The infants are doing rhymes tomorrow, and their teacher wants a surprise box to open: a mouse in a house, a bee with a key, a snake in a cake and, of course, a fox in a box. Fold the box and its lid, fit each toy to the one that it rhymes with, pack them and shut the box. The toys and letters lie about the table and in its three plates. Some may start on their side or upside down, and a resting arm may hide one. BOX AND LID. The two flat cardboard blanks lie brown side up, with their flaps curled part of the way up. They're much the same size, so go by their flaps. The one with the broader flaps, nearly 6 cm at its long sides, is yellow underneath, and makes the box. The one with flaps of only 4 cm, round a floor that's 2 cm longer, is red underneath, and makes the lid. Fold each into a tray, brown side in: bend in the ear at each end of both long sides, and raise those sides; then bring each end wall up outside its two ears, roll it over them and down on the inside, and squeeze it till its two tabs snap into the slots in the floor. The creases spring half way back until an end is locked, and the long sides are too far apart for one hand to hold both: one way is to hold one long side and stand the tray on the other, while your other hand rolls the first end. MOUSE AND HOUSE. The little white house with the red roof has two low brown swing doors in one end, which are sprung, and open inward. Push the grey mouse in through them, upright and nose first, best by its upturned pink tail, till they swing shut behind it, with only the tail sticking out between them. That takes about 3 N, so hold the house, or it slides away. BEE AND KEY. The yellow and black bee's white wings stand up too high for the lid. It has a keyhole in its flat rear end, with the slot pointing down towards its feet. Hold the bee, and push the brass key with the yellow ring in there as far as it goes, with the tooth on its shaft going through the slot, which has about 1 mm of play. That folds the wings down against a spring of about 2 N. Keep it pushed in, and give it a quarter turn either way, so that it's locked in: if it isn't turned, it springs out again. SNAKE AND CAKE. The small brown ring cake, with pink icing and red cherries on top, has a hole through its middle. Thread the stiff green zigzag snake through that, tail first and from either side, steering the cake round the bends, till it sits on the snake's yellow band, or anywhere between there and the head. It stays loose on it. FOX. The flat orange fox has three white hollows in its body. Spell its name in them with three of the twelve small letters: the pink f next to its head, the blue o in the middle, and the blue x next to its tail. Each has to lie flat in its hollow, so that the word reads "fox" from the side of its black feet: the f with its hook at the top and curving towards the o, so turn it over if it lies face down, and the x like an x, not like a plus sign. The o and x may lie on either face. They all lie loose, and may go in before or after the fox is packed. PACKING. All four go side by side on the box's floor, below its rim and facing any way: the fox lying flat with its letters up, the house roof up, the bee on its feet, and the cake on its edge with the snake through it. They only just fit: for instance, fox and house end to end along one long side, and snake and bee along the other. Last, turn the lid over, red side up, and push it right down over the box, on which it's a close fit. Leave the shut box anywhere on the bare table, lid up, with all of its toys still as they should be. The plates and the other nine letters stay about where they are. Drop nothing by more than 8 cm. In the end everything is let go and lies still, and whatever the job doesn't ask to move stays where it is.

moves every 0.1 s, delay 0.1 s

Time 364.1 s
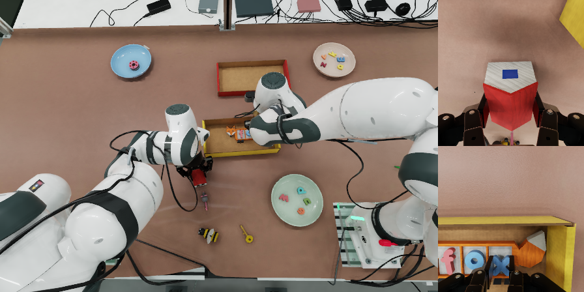C570 R538724350501600499600499505023e593578284 L475724300508593463597501524052e432584241

hold
hold
R500499500500500500514
R500499500500500500509
R500499500500500500509
hold
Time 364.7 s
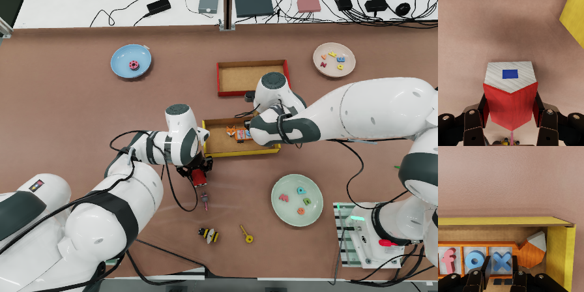C570 R538724350501600500600499505032e593578284 L475724300508593463597501524052e432584241

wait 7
R500492500
R500484500
R500472499
R501462498
R502450497
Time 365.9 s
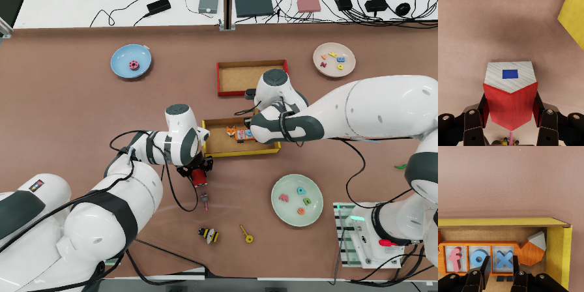C570 R537721351499600500600501504032e594577283 L475724300509593463597500524052e432584241

R503441496
R494449485501500498500
R484461474503500498500
R479475468503499498500
R475489464504499498495
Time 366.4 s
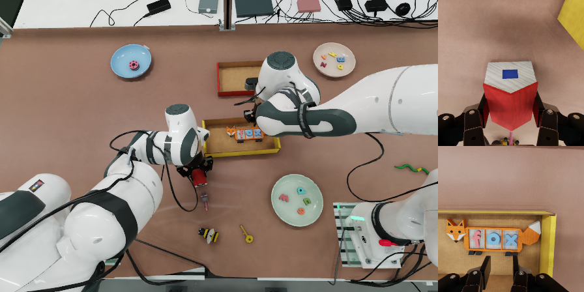C570 R534702348498600500600502507032e605569278 L475724300509593463597500524052e432584241

R473497463504499497495
R471501464505499497500
R476501473505500498500
R476501473505500499500
R476501472505499499500
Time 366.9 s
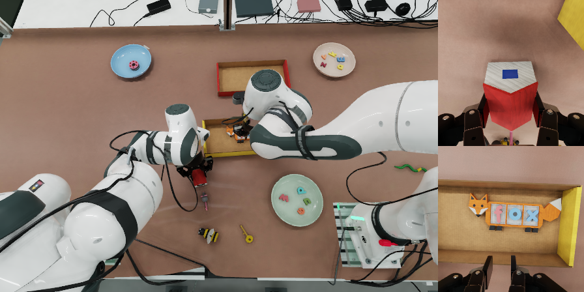C570 R525700335499600502600501510027e606568274 L475724300509593463597500524052e432584241

R474501467506499500500
R478501473505500500500
R478501470505500500500
R478500468506499499500
R475500464506499500500
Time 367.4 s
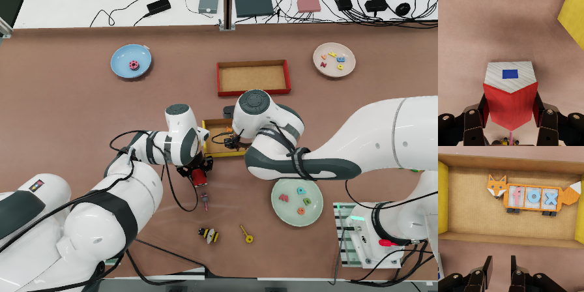C570 R517700322498600505599501512027e604568270 L475724300509593463597500524052e432584241

R479500470505500500500
R479500468505500500500
R479501468506499500500
R476501463506499500500
R479501469506499500500
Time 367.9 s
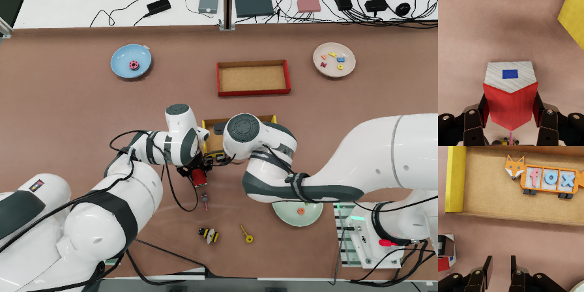C570 R510699309498600509599501515027e603568266 L475724300509593463597500524052e432584241

R479501468506499500500
R477502467506500500500
R475502463506500501500
R476502470506500501500
R474502470506499500500
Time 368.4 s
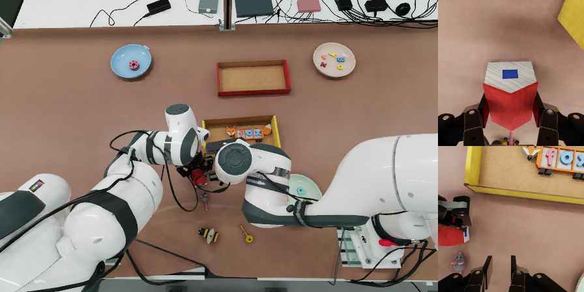C570 R504699295497599512598501518027e602568263 L475724300509593463597500524052e432584241

R471503469506499500500
R468504466507499500500
R472506472506500499500
R471508471506500499500
R469508470507500498500
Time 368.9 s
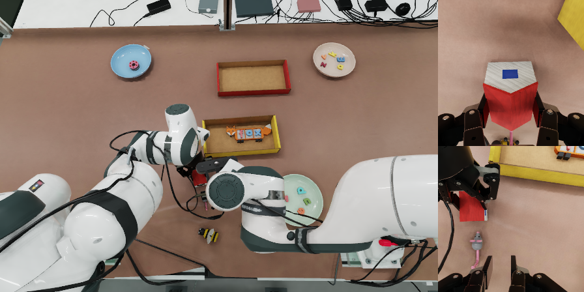C570 R497698281494599515598502521027e600569259 L475724300509593463597500524052e432584241

R468507469507500498500
R470507472507500498500
R474513478506500499500
R479518486506501499500
R482521491505501499500
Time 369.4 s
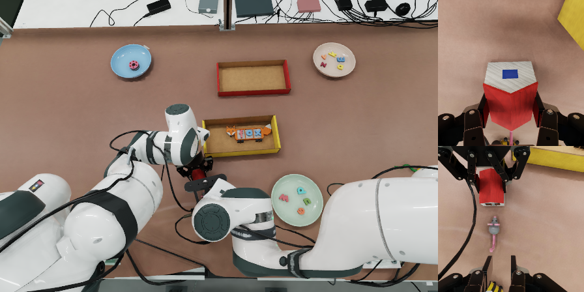C570 R490699270494598518597501523027e595572255 L475724300509593463597500524052e432584241

R484521493505501499500
R484518494504501500500
R484516494504501500500
R484515493504501501500
R484514493504501501500
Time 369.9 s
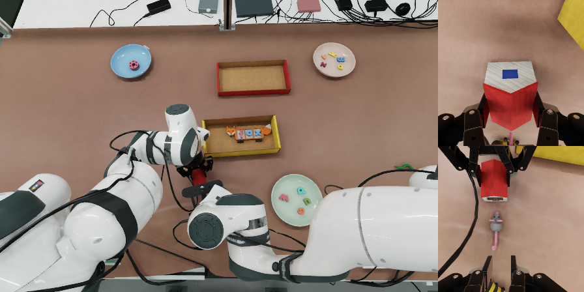C570 R488704268496598520597500524027e591574253 L475724300509593463597500524052e432584241

R484514493504501501500
R485513494504501501500
R486511495504501501500
R487510497504501501500
R487508498504502501500
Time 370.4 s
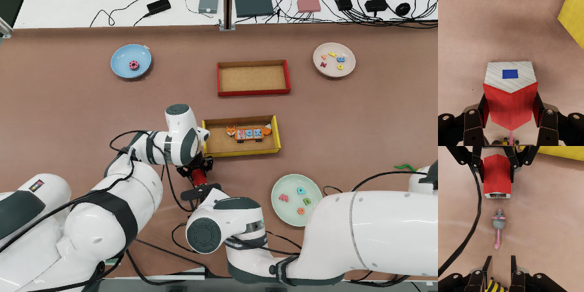C570 R487706266496598520597499524027e590576252 L475724300509593463597501524052e432584241

R488508498504502501500
R488507498503501501500
R489507498503501501500
R490507498
R493506498
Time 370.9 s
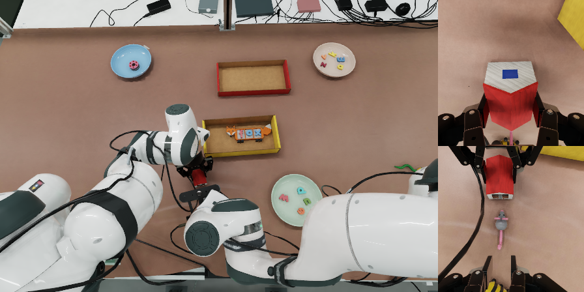C570 R486707266495597522597500523027e588577252 L475724300509593463597501524052e432584241

R495504499
R498501500
R500498501
R502497501
R502497501
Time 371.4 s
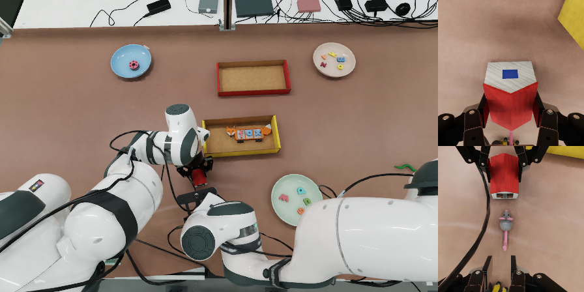C570 R483709266495597523597500523027e586579251 L475724300509593463597501524052e432584241

R503497501
R503497501
R503497501
R503497501
R503498501
R503498501
R504499501
R504500501
R504500501
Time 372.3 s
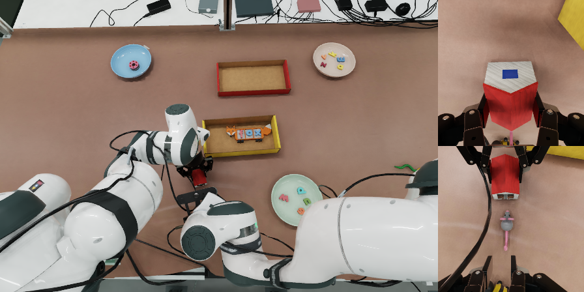C570 R483708266494597523597500523027e587578251 L475724300509593463597501524052e432584241

R503500501
hold
hold
hold
hold
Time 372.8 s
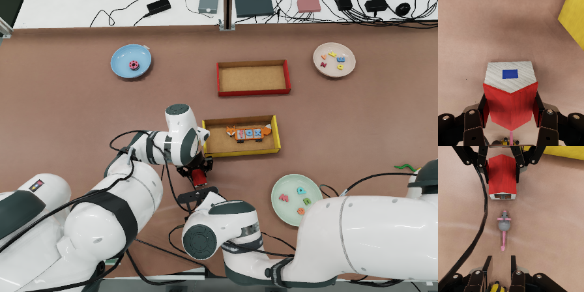C570 R484708266495597523597500522027e587578251 L475724300509593463597501524052e432584241

hold
R498514501
R498526502
R497528502
R494533503
R492533502
R491531502
R491528501
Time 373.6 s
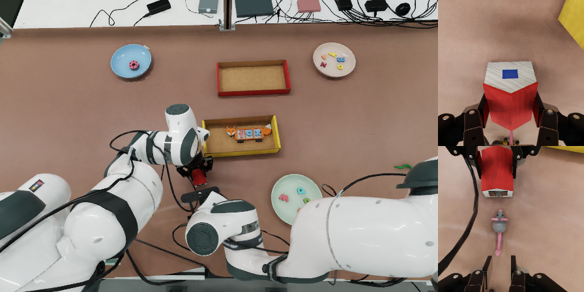C570 R486715267496597523597499523027e584580251 L475724300509593463597501524052e432584241

R491521500
R490518499
R490516499
R489516500
R489517500
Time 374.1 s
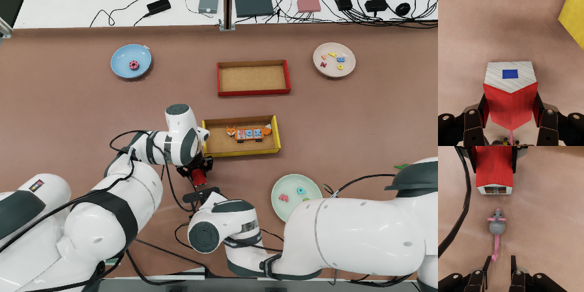C570 R486721268496597523597499523027e581583251 L475724300509593463597501524052e432584241

R489517500
R489518500
R489515499
R488512499
R488510499
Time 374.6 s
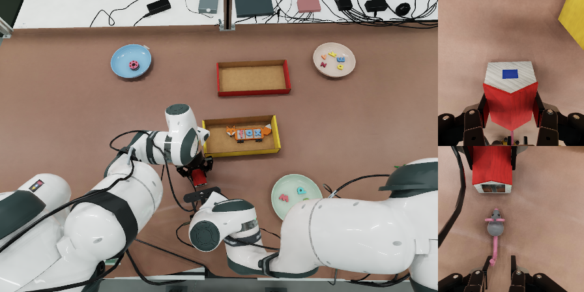C570 R486724268496597523597499523027e580584251 L475724300509593463597501524052e432584241

R488508499
R489508499
R489508498
R491508499
R493507499
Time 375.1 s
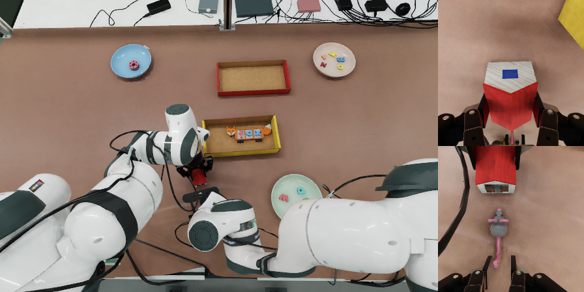C570 R485725268495597523597499523027e579585251 L475724300509593463597501524052e432584241

R496504499
hold
R500498499
R502497499
R502497499
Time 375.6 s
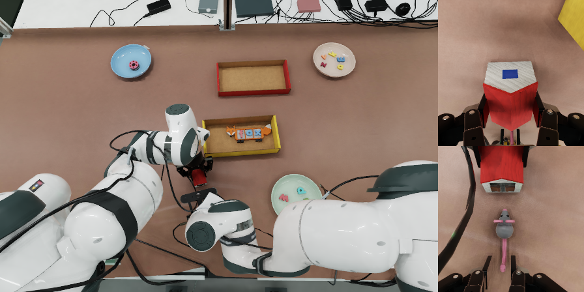C570 R483727268495597523597500523027e577587250 L475724300509593463597501524052e432584241

R503498499
R503498499
R503498499
R503498499
R503498499
R503498499
R503498500500499499472
R503498500500499499472
R503499500500499499475
R504499500500499499491
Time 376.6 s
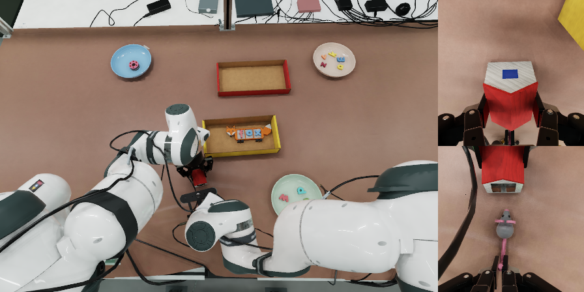C570 R483726268494597523597500523007e577587251 L475724300509593464597501524052e432584241

R503499500500499499494
R502499500500499499494
R501499500500499499494
hold
hold
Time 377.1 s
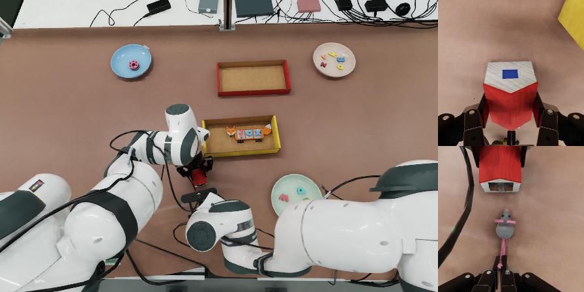C570 R483726268495597523597500523006e578587251 L475724300509593464597501524052e432584241

hold
hold
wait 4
R498500503501499500494
R498499506502498501494
R497499508502496501494
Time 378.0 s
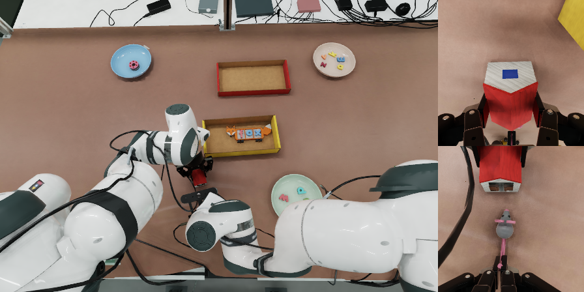C570 R484726268495597523597499524006e578587251 L475724300509593464597501524052e432584241

R497498511503496501494
R496498514503495501494
R496497515504495501494
R495497516504494502494
R495497516505494502494
